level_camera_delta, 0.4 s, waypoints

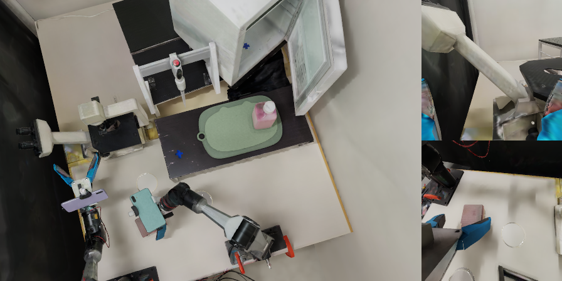R -249 1454 -32, -52 80 -31, -48 3 88, 133. L -518 1315 207, -31 -1 95, 94 12 31, 142. Camera 1534, 0 98 20, 100 0 0

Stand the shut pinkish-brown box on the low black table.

R482538499501500500480 L500500500
